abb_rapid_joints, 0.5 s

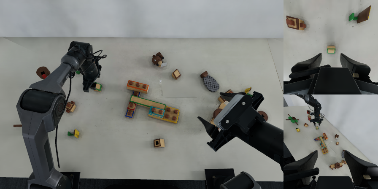R joints 28 44 -62 4 62 -24, 185 -180 365, 66 41 -63, 68 -68 27, 77. L joints -12 124 -95 -1 65 -90, 419 216 68, -1 0 -100, 99 -17 -1, 55. Camera 2 2 849, 42 1 -91, 1 -100 0
T_ROB_R: MoveAbsJ [28.5,44.1,-62.5,4.2,62.0,-23.8], vmax, fine, tool0;
T_ROB_R: g_MoveTo 77.5;
T_ROB_L: MoveAbsJ [-12.1,124.3,-94.7,-0.9,64.9,-90.5], vmax, fine, tool0;
T_ROB_L: g_MoveTo 54.8;

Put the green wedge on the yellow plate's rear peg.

T_ROB_R: g_MoveTo 77.3;
T_ROB_L: MoveAbsJ [-11.9,127.2,-91.2,-1.4,58.2,-89.9], vmax, fine, tool0;
T_ROB_L: g_MoveTo 55.4;
